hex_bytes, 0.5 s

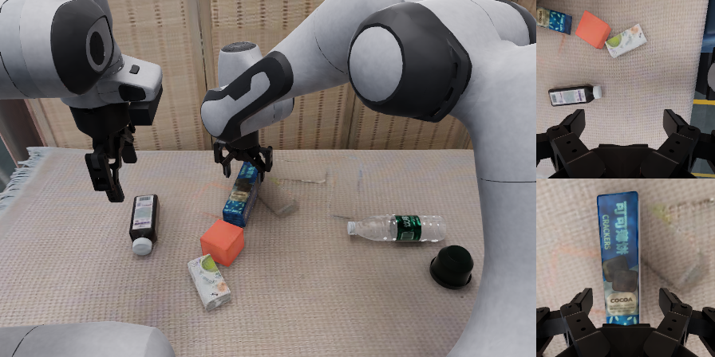R -61 635 740, -1 100 0, 97 1 -25, 74. L -232 413 477, -1 100 3, 3 3 -100, 85. Camera 725, 0 66 75, 100 0 0

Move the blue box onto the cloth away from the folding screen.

8077FF80B7FE8067F0212800800800800800800004
